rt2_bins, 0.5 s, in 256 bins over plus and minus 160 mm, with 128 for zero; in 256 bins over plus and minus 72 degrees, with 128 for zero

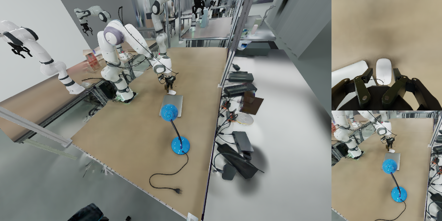R 458 230 36, 1 0 -100, 11 99 0, 63. Camera 881 -598 745, -36 56 -75, 90 41 -12

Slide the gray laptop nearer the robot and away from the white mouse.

0 164 102 140 128 128 71 0
